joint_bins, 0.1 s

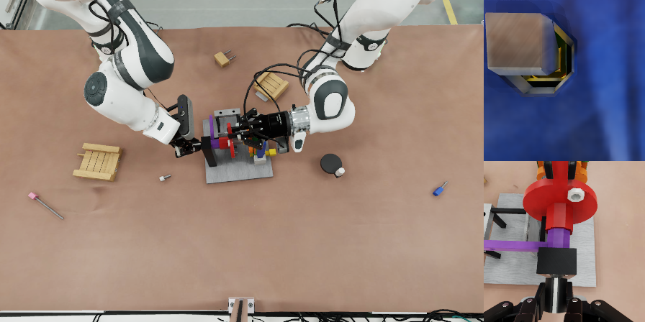R joints 18 16 15 -120 30 143 -89, 494 -137 177, -4 42 -91, 99 14 2, 27. L joints -25 26 -12 -120 -122 120 -26, 483 -15 240, 13 -99 -8, 99 13 1, 17. Camera 827 30 932, -34 -2 -94, 0 100 -2

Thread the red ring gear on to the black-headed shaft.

128 129 128 129 128 128 129 0 128 128 128 128 128 128 128 0
